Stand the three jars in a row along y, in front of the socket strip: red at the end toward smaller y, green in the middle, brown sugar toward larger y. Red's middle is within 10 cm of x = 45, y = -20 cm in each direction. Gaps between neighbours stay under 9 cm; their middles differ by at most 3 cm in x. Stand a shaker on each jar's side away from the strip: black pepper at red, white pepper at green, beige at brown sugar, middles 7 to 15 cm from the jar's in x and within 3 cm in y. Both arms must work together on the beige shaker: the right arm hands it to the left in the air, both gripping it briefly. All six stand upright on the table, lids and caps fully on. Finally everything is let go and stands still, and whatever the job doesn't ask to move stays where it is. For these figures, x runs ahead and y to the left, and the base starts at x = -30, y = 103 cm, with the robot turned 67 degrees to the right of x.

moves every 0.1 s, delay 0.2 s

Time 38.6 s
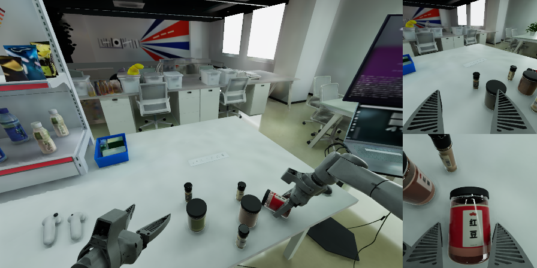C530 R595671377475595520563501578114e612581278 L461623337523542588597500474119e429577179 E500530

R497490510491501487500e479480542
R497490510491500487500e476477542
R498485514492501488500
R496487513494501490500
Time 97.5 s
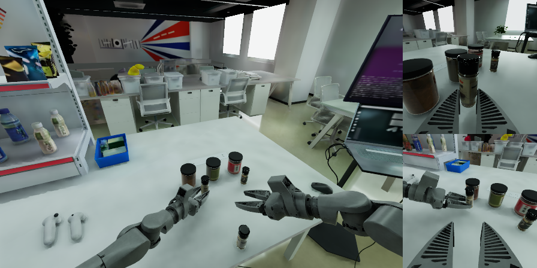C530 R543637361438556555566499575062e619584233 L506663395552534578583500445037e412595268 E500530

R506507474 L482510499500494499490
R505507474499498500500 L492509499
R510504470 L494511501501498499490
R510507466499497500500 L494514500e510507496
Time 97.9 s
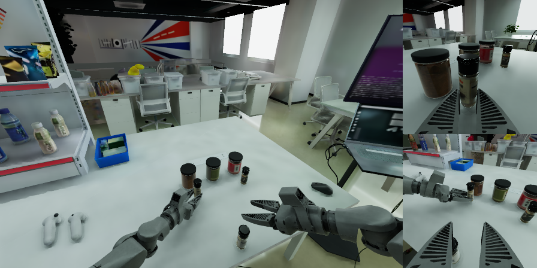C530 R547639350437556553564500577066e619581223 L497668395545535582588500452037e413597265 E500530

R505506474 L497509500500499500490e508506496
R506504481 L499503499500499500534
R507502482 L501500499500499500534
R505502483500498500500 L500500500500499500525
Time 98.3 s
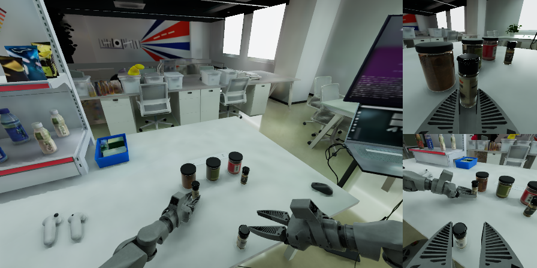C530 R551640340435556551562500578066e619578214 L495672395543534583589500454041e415599264 E500530

R503502486 L499500500500500500505
R504501490
R504501492 L498501500
R502500493
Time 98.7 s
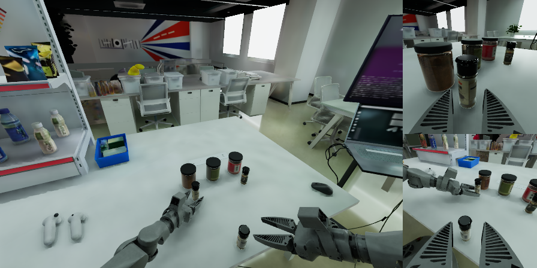C530 R553641334435556550561500579066e618576208 L496672395543534584589500454069e416599264 E500530

R502499494
R501499495501499500500
R501499495
R502499495
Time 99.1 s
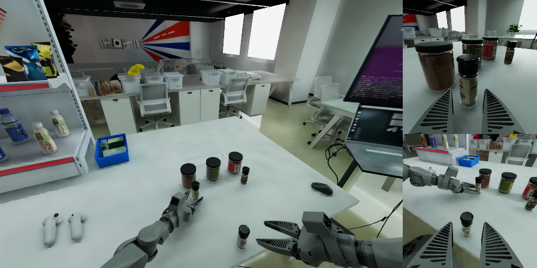C529 R554642331434556550561500579066e617575206 L495673395543534584589500454069e416599264 E500530

R502500497
hold
hold
hold
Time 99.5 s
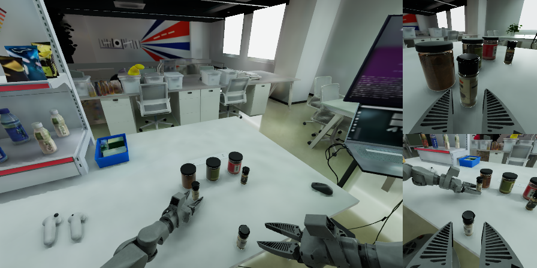C529 R555642330434556550561500580066e616574204 L495673395543534583589500454069e415599264 E500530

hold
R494510505 L497490494
R488521509 L494481488
R485525515 L492480484
R485525518 L491480482
R487521518 L492482483
